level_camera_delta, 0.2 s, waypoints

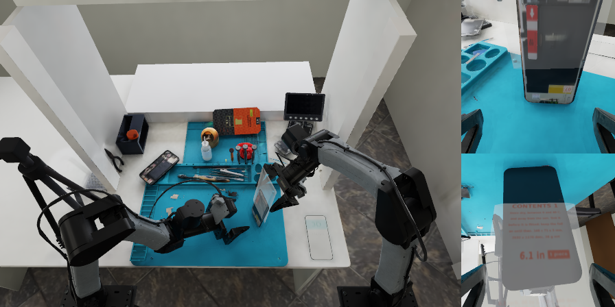R 85 766 378, -69 64 -34, 37 -10 -92, 90. L 0 849 356, 86 35 37, 40 -1 -92, 98. Camera 907, -2 82 57, 100 3 0

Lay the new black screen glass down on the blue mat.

R505488509509500500494 L515500500501503497500
